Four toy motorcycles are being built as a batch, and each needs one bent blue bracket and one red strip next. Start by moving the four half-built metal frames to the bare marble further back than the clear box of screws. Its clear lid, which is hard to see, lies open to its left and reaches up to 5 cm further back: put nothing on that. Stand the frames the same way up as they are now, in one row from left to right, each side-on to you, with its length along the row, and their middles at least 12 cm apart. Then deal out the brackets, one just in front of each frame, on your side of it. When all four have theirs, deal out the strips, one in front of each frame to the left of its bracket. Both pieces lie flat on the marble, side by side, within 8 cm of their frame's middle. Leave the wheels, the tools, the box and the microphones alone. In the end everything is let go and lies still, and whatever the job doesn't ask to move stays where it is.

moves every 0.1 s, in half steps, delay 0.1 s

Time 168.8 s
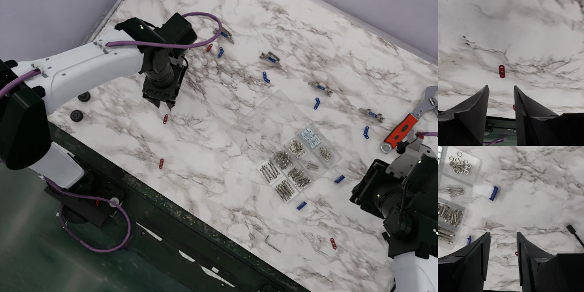C578 R578662257520589541590500456030 L462679314499600505596502472029

L492512472492496498500
L493516474490496499500
L492518477490496499500
L493518478490498499500
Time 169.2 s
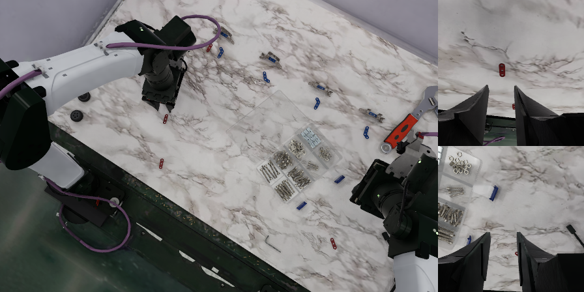C578 R578662257520589541590500456030 L462680313499600503597502474029

L493518478491498501500
L493516478491498501500
L492514479493500500500
L491514482493500500500
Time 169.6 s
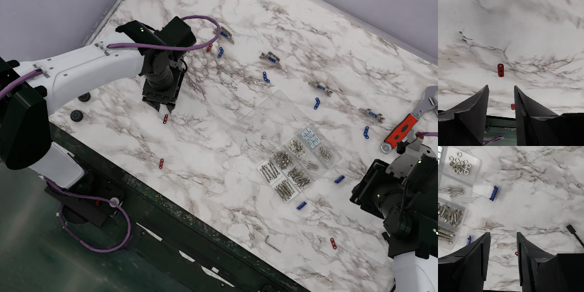C578 R578662257520589541590500456030 L462681313499600503597502475029

L492514479493500500500
L493512481493500500500
L494508483493500500500
L497504492
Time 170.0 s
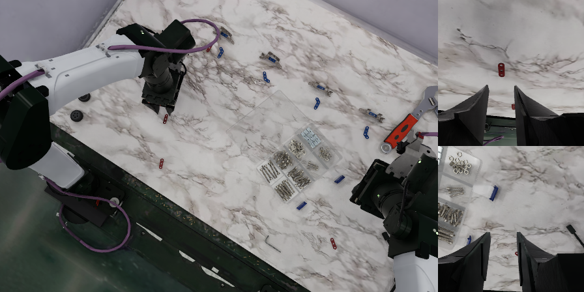C578 R578662257520589541590500456030 L461682311499600501597501475029

hold
hold
hold
hold
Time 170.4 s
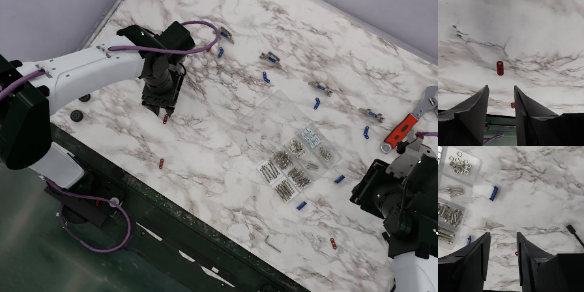C578 R578662257520589541590500456030 L461683310499600499597500475029

hold
L499512498
L498526497
L499524498
L501526502
L503524505
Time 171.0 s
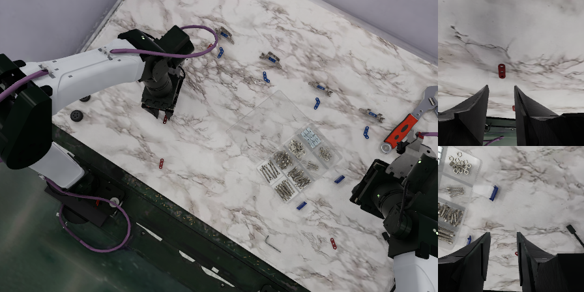C578 R578662257520589541590500456030 L460685309499600499597501475029

L503526505
L502522503
L502520503
L502518503
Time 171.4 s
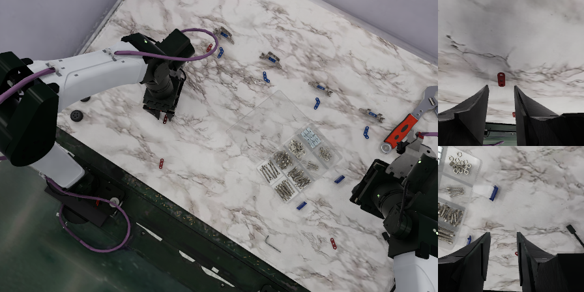C578 R578662257520589541590500456030 L460688309499600499597501475029

L502516503
L502518503
L502520503
L501516502
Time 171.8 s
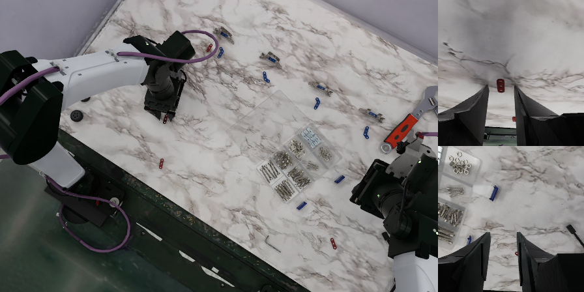C578 R578662257520589541590500456030 L461691310500600499597500475029

L500512500
L501512502
L499512503
L499512503
L501512502
L501512502
L501512502
L501512502
L501512502
L501512502
L501512502
L501512502
L501512502501500502471
L499512503501500502471
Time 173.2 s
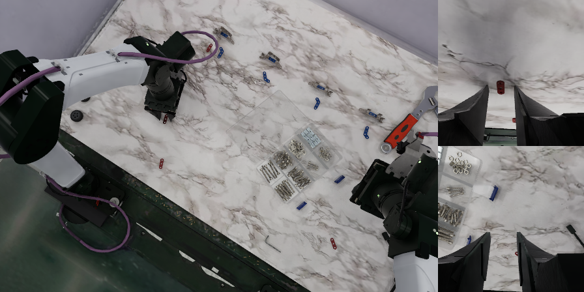C578 R578662257520589541590500456030 L461691310500600499597500475024

L497512502501500502481
L494512502502500503493
L494512502502500503493
L494512502502500503492
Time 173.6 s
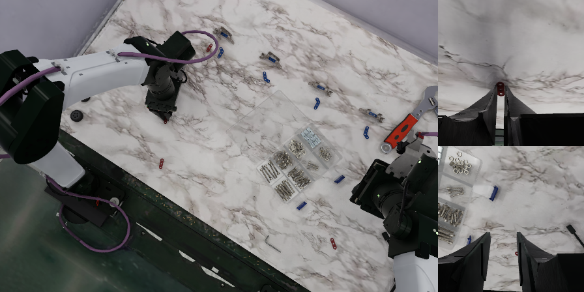C578 R578662257520589541590500456030 L461691310501600499597499475008

L494498502
L494484502
L494470502
L494456502
L496458505
L500460507
L502464511
L502468511
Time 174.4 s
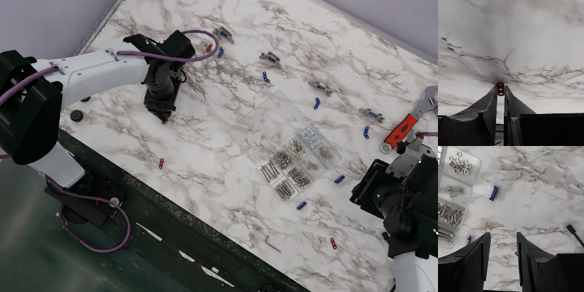C578 R578662257520589541590500456030 L461689309499600497597500475008

L502470511
L503470512506500498492
L503474512506500498492
L501484509
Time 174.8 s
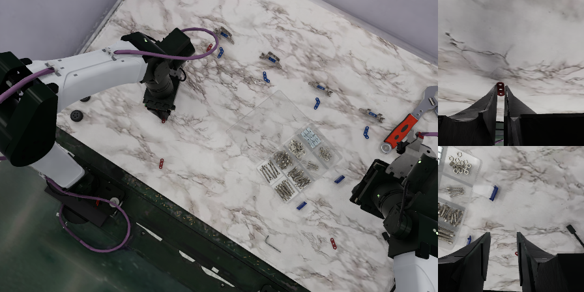C578 R578662257520589541590500456030 L461686310500600499597500475008

L498496501
L496502498
L499504498
hold
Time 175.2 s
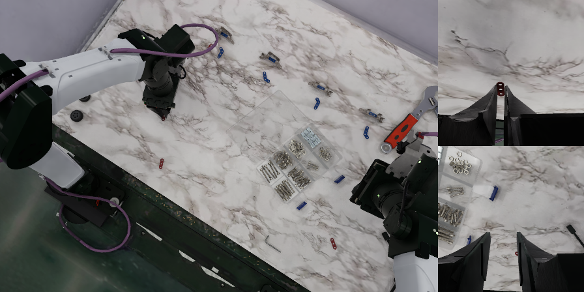C578 R578662257520589541590500456030 L461685310500600500597500475008

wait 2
L504486502505502497492
L508470505510504496492
L529454515517508494492
L549440525524512489492
L570450536526512488492
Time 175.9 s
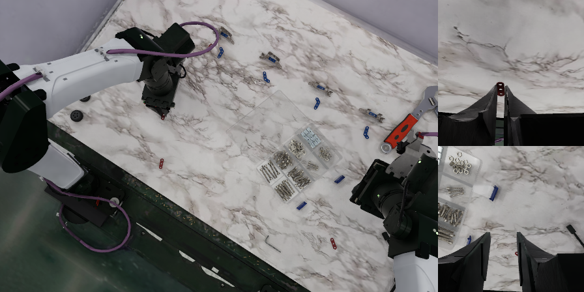C578 R578662257520589541590500456030 L462682311501600504596500473008

L578466540524512489492
L580484544521508492492
L584500546519508493492
L588512548520506494492
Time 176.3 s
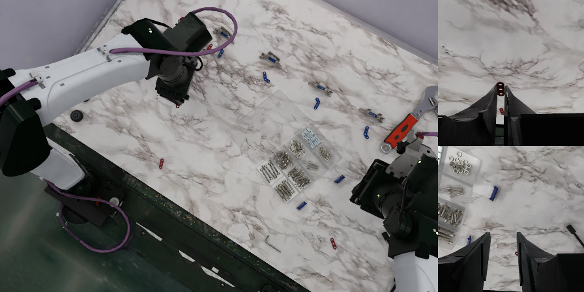C578 R578662257520589541590500456030 L474674316508598516594498466008

L591512549521508492492
L596508553522508490492
L598504556524508489492
L598506556524508489492
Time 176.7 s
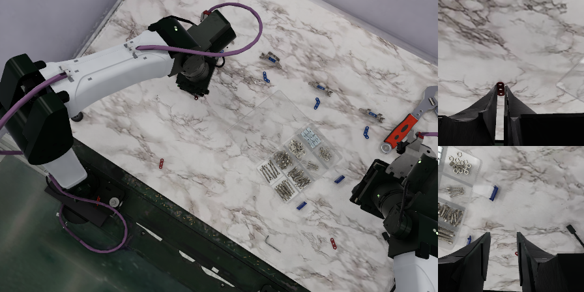C578 R578662257520589541590500456030 L486675322511597523592499462008

L597508555524508489492
L597508555524508489492
L598506556526510488492
L598506556526510488492
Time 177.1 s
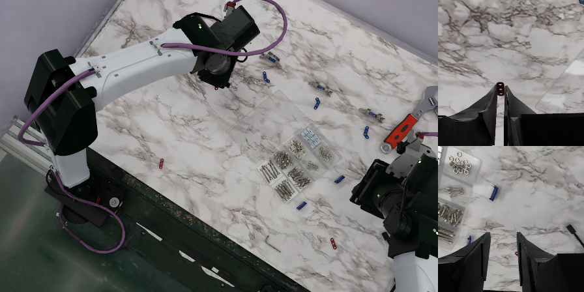C578 R578662257520589541590500456030 L501675329516593533591499458008

L598504556526512488492
L598508556526512488492
L597510555525512491492
L572510542519510493492
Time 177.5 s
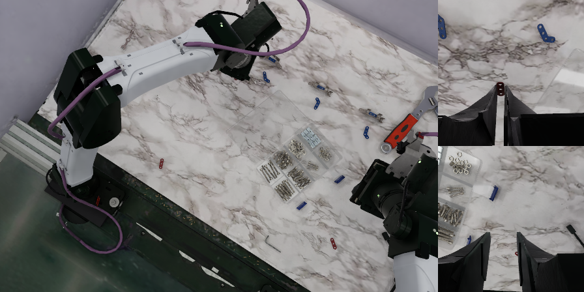C578 R578662257520589541590500456030 L513675335522589540589499455008

L561522537519510493492
L551530532517508494492
L552532533517508494492
L550530530516508495492
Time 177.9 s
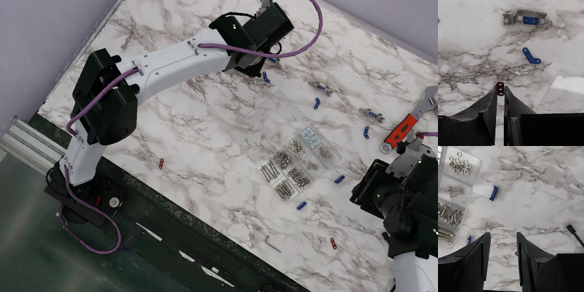C578 R578662257520589541590500456030 L520677339525586544588500452008

L541528524513506494492
L532524520511506495492
L528522518510504494492
L524526515508504495492
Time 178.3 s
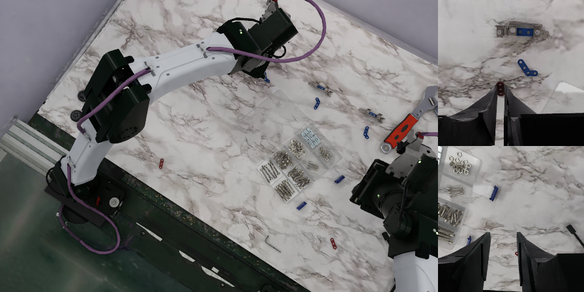C578 R578662257520589541590500456030 L523681341526585546587500451008

L520530513507504496492
L516536511506504498492
L512542507506504498492
L509542506506504501492
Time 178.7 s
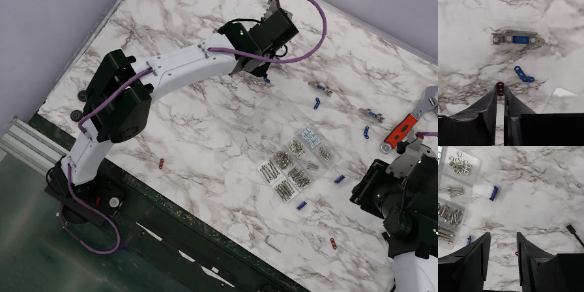C578 R578662257520589541590500456030 L524681342528583548587499451008

L508538505
L510526505
L512522507504504500492
L510522505
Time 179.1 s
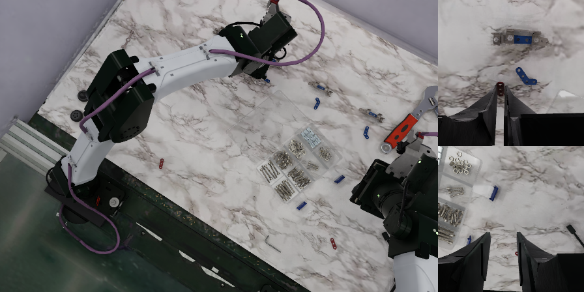C578 R578662257520589541590500456030 L524684342527583548587500450008

L508522505
L504518502
L503508501
hold
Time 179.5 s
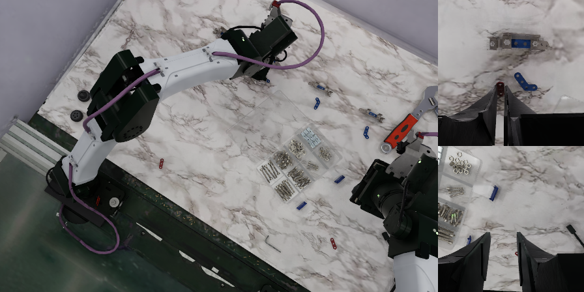C578 R578662257520589541590500456030 L525687342528583548586501449008

L501496502
hold
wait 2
L497498499500500500522
L497498499500498500522
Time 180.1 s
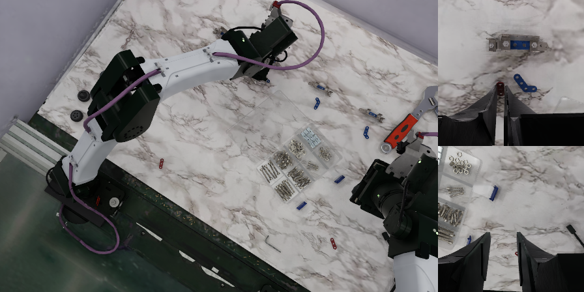C578 R578662257520589541590500456030 L526687343528583549586501449009

L497498499500500500520
hold
hold
L500496500
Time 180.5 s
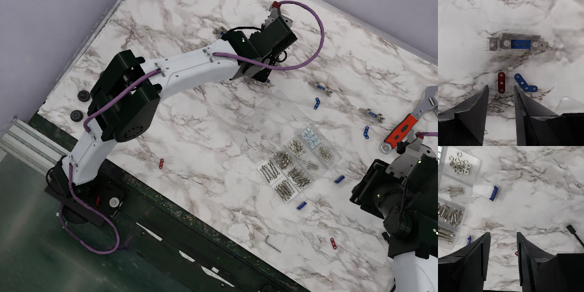C578 R578662257520589541590500456030 L525687342528583549586501449029

L501494502
R482500502 L501476502
R464502507498498501500 L503458501
R437506512 L493432500499496498500
R416508513498494501500 L486406500499494498500
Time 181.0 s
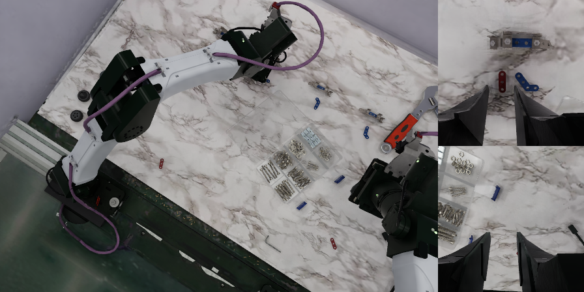C578 R576662258519589542590501457030 L525687342527583548586502449029

R408510509496496500500 L463398498499490498500
R410506508 L444394493498488497500
R414502507499502498500 L422408493498486497500
R415504504496504498500 L401434494496486498500
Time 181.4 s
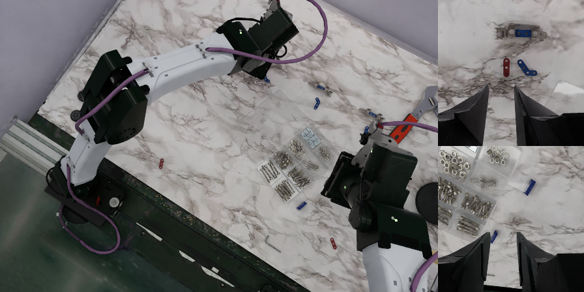C578 R561664261515590541593502463030 L522677341526584548586502449029

R417506503496504498500 L391464496496484500500
R418506502496504498500 L395478499494486499500
R418510502493504497500 L406476498497488495500
R419512504492504498500 L417468501499488491500
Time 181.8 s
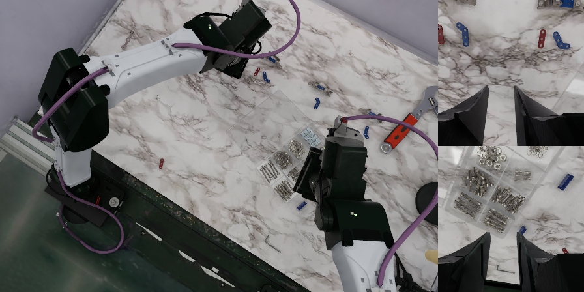C578 R546664264513590542594502466030 L504674338520586547589504455029

R420510508491504496500 L420462501501490490500
R419502514495504496500 L423462502501492490500
R419496518498504497500 L421468498499492491500
R420498516498504497500 L420474497497494492500
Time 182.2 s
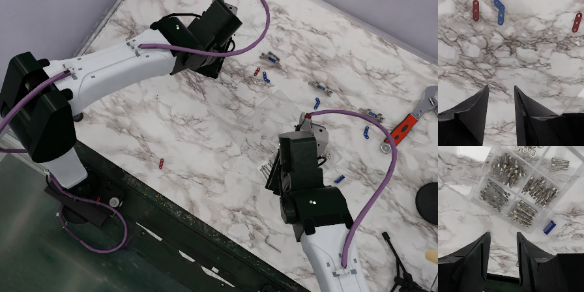C578 R532667265511591539595502469030 L490671337517586548592504460029

R421500515497504495500 L419476495497494492500
R421500515497504495500 L417478493497496492500
R420500513497502495500 L417478493497496492500
R420500513497502495500 L419478492497496495500
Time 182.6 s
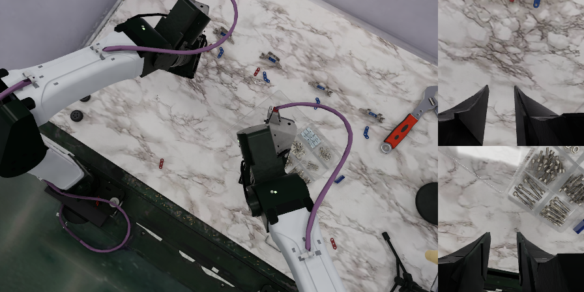C578 R518668268509592538596502472030 L476669336515587548594503465029

R420500513497502495500 L419480492497496495500
R420502513497502495500 L418482491497498495500
R421502510496502493500 L413486487495498496500
R423502509496502493500 L412486485493498497500
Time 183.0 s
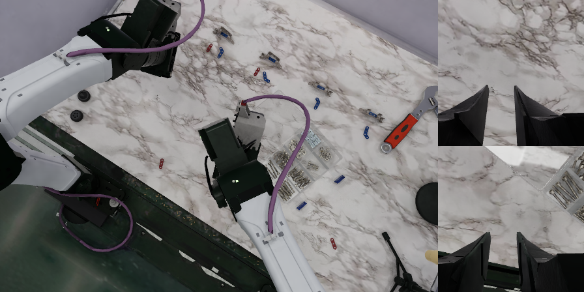C578 R504669272507593537597503475030 L462667336514586549595502469029

R423502509496500493500 L414488484493498497500
R423502509497500492500 L413490479492498498500
R423502509497500492500 L411494476490498499500
R423504506497500492500 L411494476490500499500
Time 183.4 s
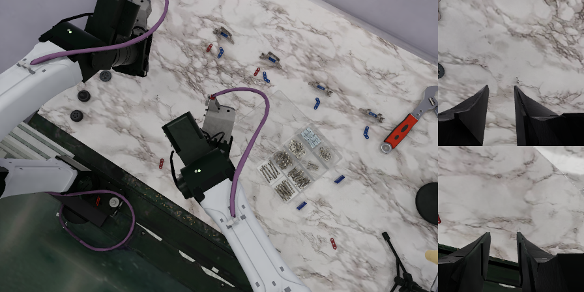C578 R487671275505593536597503478030 L446664335512586549597502474029

R423504506496500493500 L412494473490500499500
R425504505495500492500 L413494472490500499500
R426506507495500492500 L426496474489502498500
R432508501495500492500 L442498476489504498500
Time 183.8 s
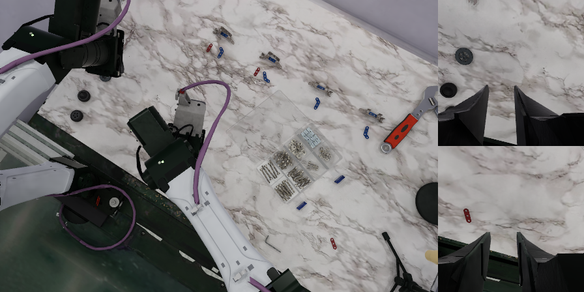C578 R475672278503593536598504480030 L433663334509587549598502478029

R458508494495500489500 L466502477489506498500
R470512491495500489500 L486504478491508496500
R477514491495500489500 L500504481492506495500
R476514496496500490500 L502502485494504494500
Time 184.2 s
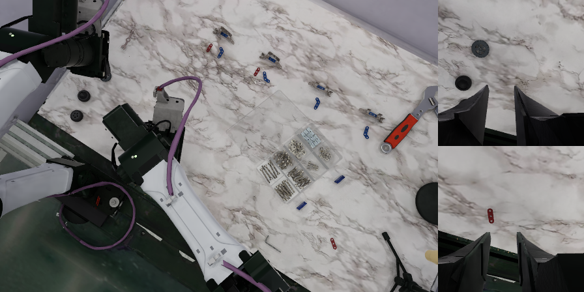C578 R465674280503594534598504482030 L427663333508588548598503478029

R475514495496500490500 L503502486494502494500
R485510491496500490500 L501502487494502494500
R492510488499500491500 L501502487495502496500
R499510487499500491500 L502502492
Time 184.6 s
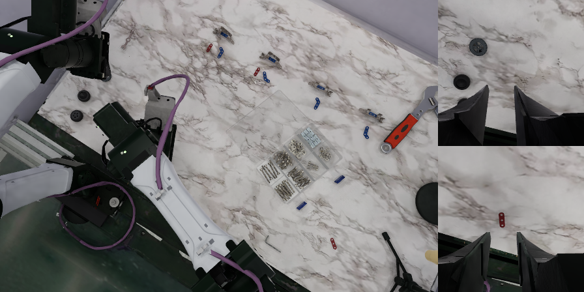C578 R460677281503594533598503483030 L427663332509588546597501477029

R500512488499500491500 L501500494
R498518489499500491500
R496522490497500492500
R497522492498498494500
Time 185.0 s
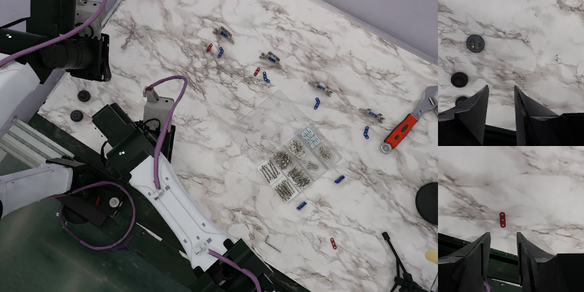C578 R460678280503595532599502483030 L427663331511589545597500476029

R496512493
R497504495
R497502492
R497504492
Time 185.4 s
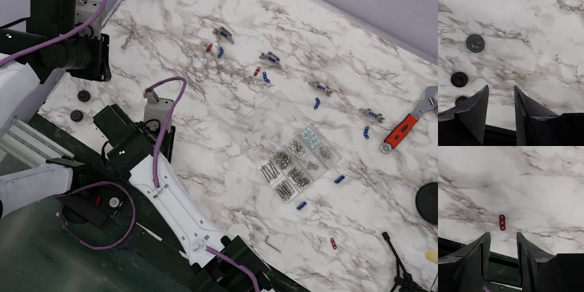C578 R460680280504595532599502483030 L427663331511589545597500476029

R499504491
R499504491
R500504493
R501504494
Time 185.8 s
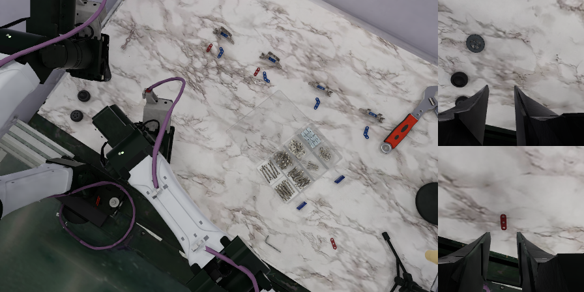C578 R459680280503595532599502484030 L427663331511589545597500476029

R505504497
R509504499
R509504499
R506504498
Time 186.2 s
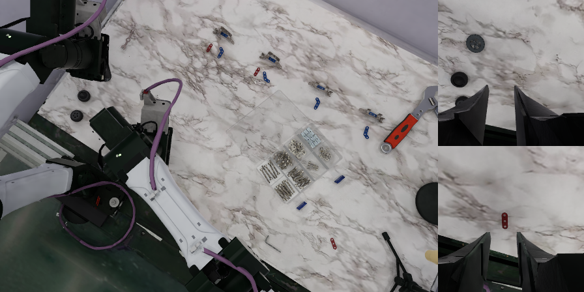C578 R459680280504594533599501485030 L427663331511589545597500476029

R505504497
R505504497
hold
hold
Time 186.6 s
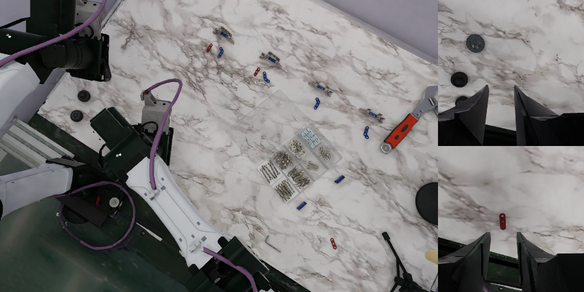C578 R459681280505595532599500484030 L427663331511589545597500476029

hold
R499512498
R497524495
R496524498
R491524501
R484520508506502506500
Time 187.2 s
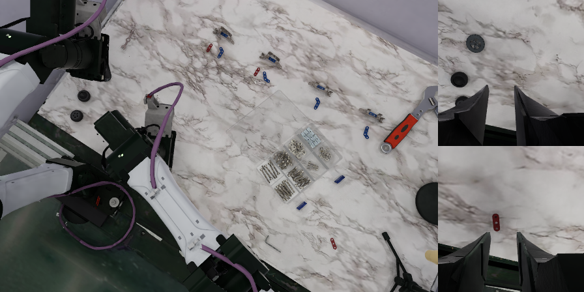C578 R461684278508595530599497484030 L427663331511589545597500476029

R484524508506502506500
R484516508506500506500
R484514508506500506500
R485516507505500504500
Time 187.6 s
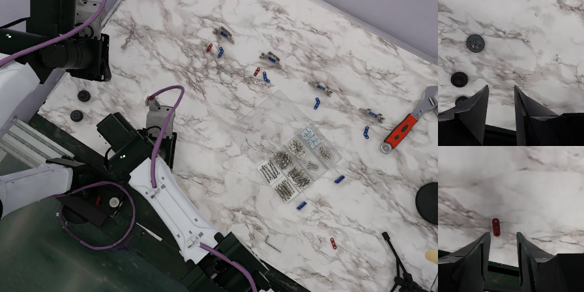C578 R461687278507595530599498484030 L427663331511589545597500476029

R487516506505500504500
R487518506
R487520506
R487514506
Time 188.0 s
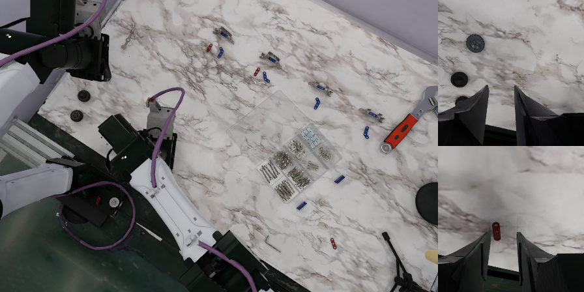C578 R460689278507595530599498484030 L427663331511589545597500476029

R485508507
R485508507
R485508507
R485508507
R485508507
R485508507
R485508507
R487508509
R488508508
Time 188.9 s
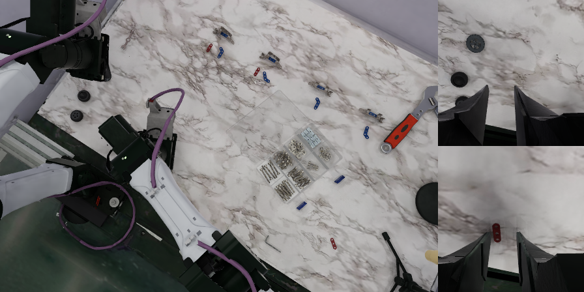C578 R460689278507595531599498484029 L427663331511589545597500476029

R494508502
R497508499
R499508498
R499508498
R499508498
R499508498
R499508498
R499508498
R499508498
R499508498
R499508498498500501470
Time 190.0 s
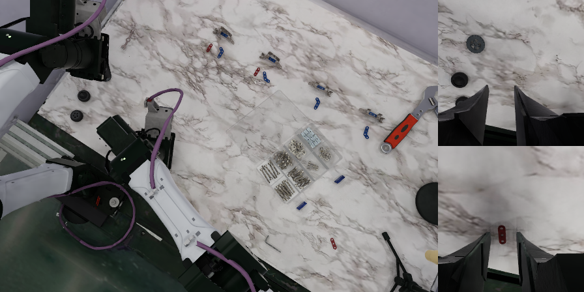C578 R459689279506594533599499484029 L427663331511589545597500476029

R499508498498500501470
R499506498498500501482
R500502496497500502493
R500502496497500502493
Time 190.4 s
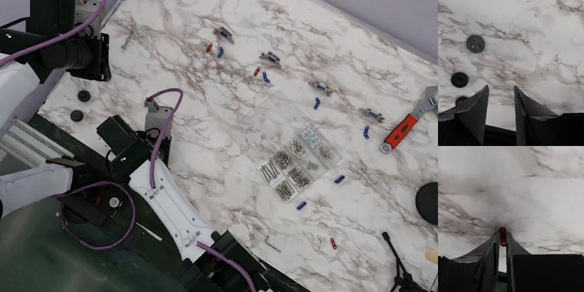C578 R459689279506594533599499484008 L427663331511589545597500476029

R500502496498500501493
R500488496
R500474496
R500460496
R500448496
R500448496
R500450496
R503460493
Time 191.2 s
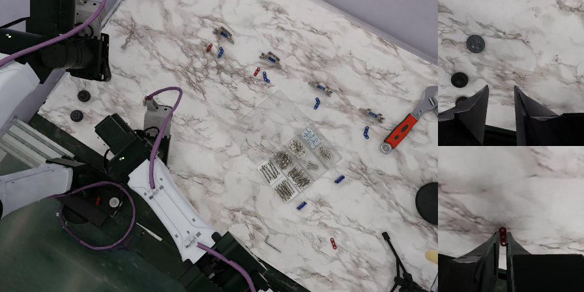C578 R459688280506594534599500483008 L427663331511589545597500476029

R505464492
R503464493
R503464493
R501466494
